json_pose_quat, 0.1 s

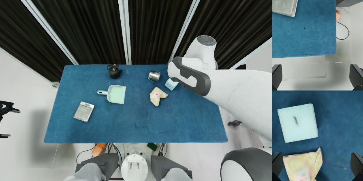R 565 -250 172, 0 -1 -100, -77 -64 0, 85. L 240 500 337, 1 -1 -100, -100 1 -1, 85. Camera 195 1 845, 39 1 -92, 5 -100 1
{"right": {"position": [0.565, -0.250, 0.172], "rotation": [0.002, 0.906, -0.423, 0.003], "gripper": 0.085}, "left": {"position": [0.240, 0.500, 0.337], "rotation": [0.001, -0.703, 0.711, -0.007], "gripper": 0.085}}

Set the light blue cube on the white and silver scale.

{"right": {"position": [0.595, -0.249, 0.143], "rotation": [0.000, 0.923, -0.384, -0.002]}, "left": {"position": [0.238, 0.517, 0.322], "rotation": [-0.002, -0.698, 0.716, 0.000]}}
